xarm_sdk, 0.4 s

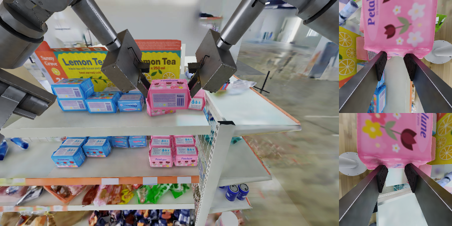R 503 -74 532, 35 36 -86, 93 0 38, 31. L 506 75 533, 35 -37 -86, -93 -1 -37, 31. Base. Head 0 33. Camera 55 0 732, 84 0 -55, 0 -100 0
right.set_servo_cartesian([503.0, -73.5, 532.2, 156.5, -19.6, 98.1])
right.set_gripper_position(279)
left.set_servo_cartesian([505.8, 75.3, 532.5, -156.5, -20.3, -97.7])
left.set_gripper_position(283)
base.move(0.0, 0.0, 0.0)
head.move(0.0, 33.0)

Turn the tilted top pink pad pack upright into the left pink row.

right.set_gripper_position(275)
left.set_servo_cartesian([505.8, 75.4, 532.7, -156.5, -20.3, -97.7])
left.set_gripper_position(274)
base.move(-20.2, 5.1, 0.0)
